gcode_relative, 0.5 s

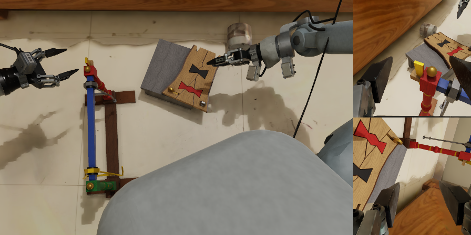R 395 -248 272, 32 82 -48, -4 52 86, 50. L 531 147 387, 13 -91 -38, -99 -14 -1, 69. Camera 93 13 1203, 20 -9 -98, -41 -91 0

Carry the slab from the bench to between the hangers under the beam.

T1 G91 G1 X-13.3 Y-12.6 Z-58.6 A10.3 B2.7 C-6.6 S50.7
T2 G91 G1 X0.0 Y0.0 Z0.0 A0.0 B0.0 C0.0 S69.8
